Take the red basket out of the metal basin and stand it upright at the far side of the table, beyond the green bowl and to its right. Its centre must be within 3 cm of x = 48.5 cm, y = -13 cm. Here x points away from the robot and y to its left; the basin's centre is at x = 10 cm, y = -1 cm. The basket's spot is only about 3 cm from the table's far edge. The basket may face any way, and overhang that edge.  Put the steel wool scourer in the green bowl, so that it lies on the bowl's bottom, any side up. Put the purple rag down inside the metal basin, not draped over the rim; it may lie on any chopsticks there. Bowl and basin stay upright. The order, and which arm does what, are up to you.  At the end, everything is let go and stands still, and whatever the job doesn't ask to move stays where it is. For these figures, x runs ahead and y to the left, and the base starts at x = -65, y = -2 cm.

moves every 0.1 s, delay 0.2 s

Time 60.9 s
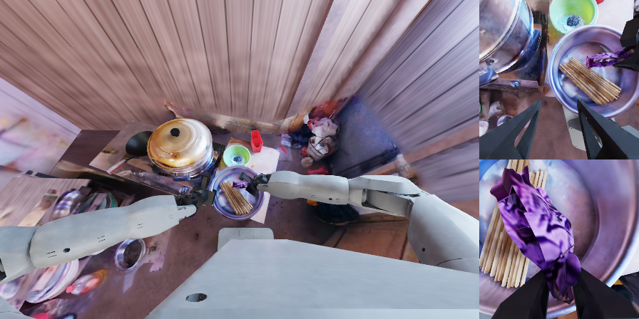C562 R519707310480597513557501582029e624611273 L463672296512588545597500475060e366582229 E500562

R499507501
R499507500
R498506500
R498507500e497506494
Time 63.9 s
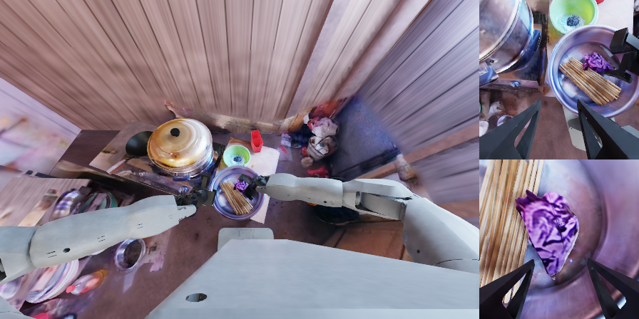C562 R519713310480597514557500582088e623614270 L463672296512588545597500475060e366582229 E500562

R509447495503504504500
R520449485504507506500
R526455476506508507500
R528460469506509509500e546478466
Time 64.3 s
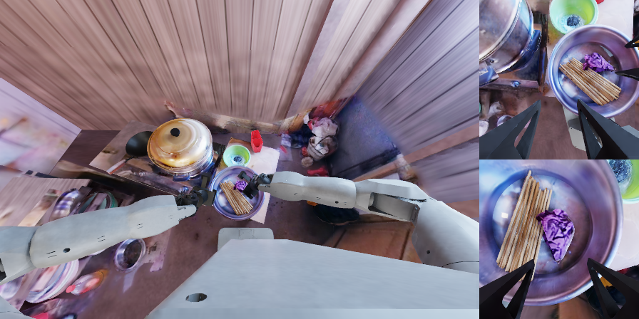C562 R518695309476595518559499580088e630611268 L463672296512588545597500475060e366582229 E500562

R528465465505510509500e543477464
R523471476504508506500
R517477483503506505500
R509488493502503503500
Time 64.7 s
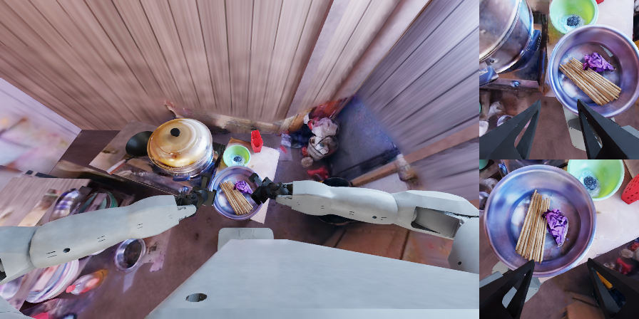C562 R527679299468590530569500573088e645604257 L463672296512588545597500475060e366582229 E500562

R505495499
R501498501
R500498500
R501498500
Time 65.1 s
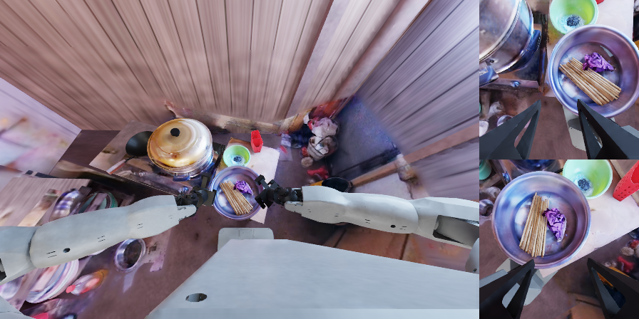C562 R530675296467588534571500570088e650601252 L463672296512588545597500475060e366582229 E500562

R501498500
hold
hold
hold
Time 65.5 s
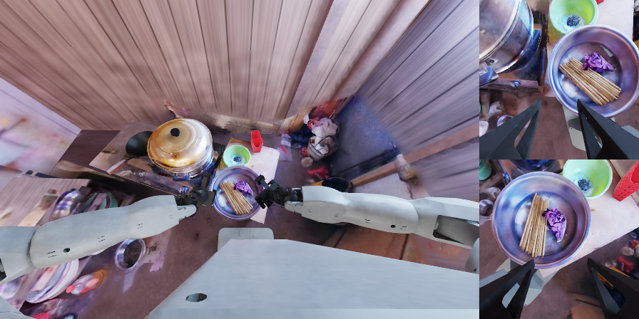C562 R530675296466588534571500570088e650601252 L463672296512588545597500475060e366582229 E500562

hold
R500498500
R500498501
hold
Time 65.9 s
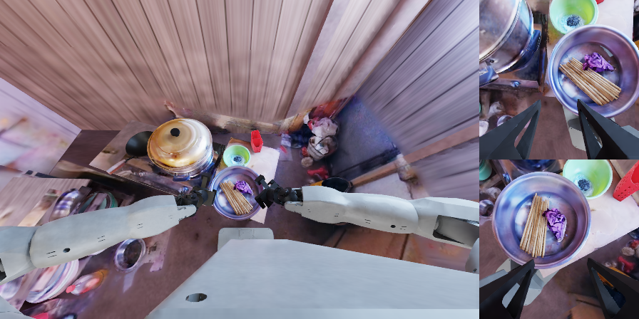C562 R530675296466588534571501570088e650601252 L463672296512588545597500475060e366582229 E500562

hold
hold
hold
hold
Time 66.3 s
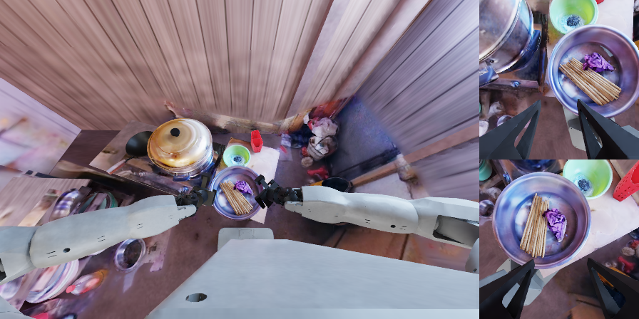C562 R530675296466588534571501570088e650601252 L463672296512588545597500475060e366582229 E500562

done
